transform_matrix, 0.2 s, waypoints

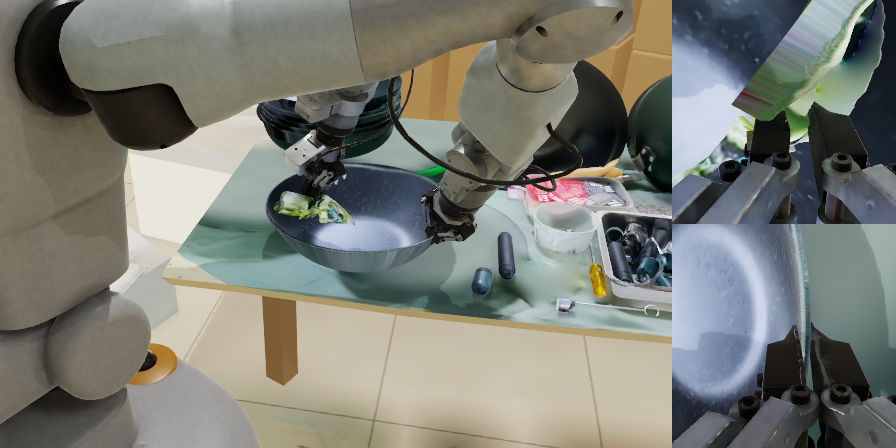R 518 -239 72, 39 44 -81, -9 -86 -51, 5. L 512 10 58, -4 30 -95, 17 94 29, 10. Camera -386 -689 674, 71 50 -50, 58 -81 1
right matrix: 0.918 -0.092 0.385 0.518 -0.269 -0.858 0.438 -0.239 0.290 -0.506 -0.812 0.072; gripper: 0.005
left matrix: -0.986 0.166 -0.037 0.512 0.147 0.943 0.298 0.010 0.084 0.288 -0.954 0.058; gripper: 0.010

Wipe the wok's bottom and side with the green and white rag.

right matrix: 0.917 -0.095 0.388 0.519 -0.272 -0.859 0.434 -0.242 0.292 -0.503 -0.813 0.072; gripper: 0.000
left matrix: -0.988 0.153 0.025 0.535 0.153 0.932 0.328 0.021 0.027 0.328 -0.944 0.057; gripper: 0.000
